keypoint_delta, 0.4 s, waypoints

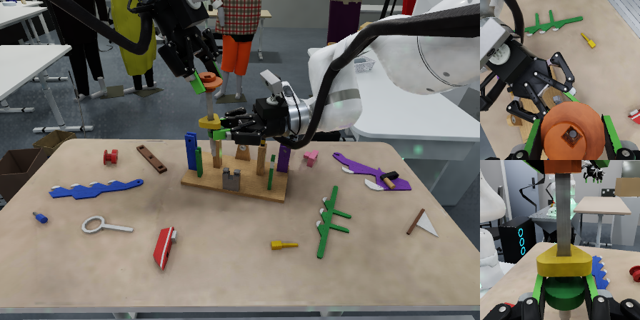R -49 325 541, -96 0 -28, -28 -3 96, 40. L -61 211 536, 45 86 -22, -48 3 -88, 60. Camera 557, 1 61 80, 100 -2 0

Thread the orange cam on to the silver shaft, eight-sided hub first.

R500501500488498539511500463 L501512501519498533480502463
